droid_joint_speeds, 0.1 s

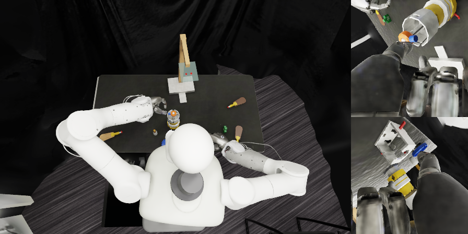R joints 75 -74 -37 115 -86 -26 4, 289 -114 73, -10 70 -70, -99 -15 -1, 70, tips -51 -61 203, -47 -142 202, -17 -80 100, 3 -81 93, 21 -87 83. L joints 139 -44 -66 118 -24 -9 -17, 417 130 252, -14 -51 -85, 93 23 -29, 25, tips -34 86 197, -33 118 197, -13 80 100, 8 81 93, 26 87 83. Camera 1 43 1275, 35 2 -94, 9 -100 1

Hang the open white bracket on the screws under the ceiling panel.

[0.03, -0.01, -0.02, 0.00, 0.01, 0.01, 0.01, 0.22, 0.000, 0.000, 0.000, 0.000, 0.000, 0.000, 0.000, 0.000, 0.000, 0.000, 0.000, 0.000, 0.000, 0.000, 0.000, 0.00, 0.00, 0.00, 0.00, 0.00, 0.00, 0.00, 0.72, 0.000, 0.000, 0.000, 0.000, 0.000, 0.000, 0.000, 0.000, 0.000, 0.000, 0.000, 0.000, 0.000, 0.000, 0.000]
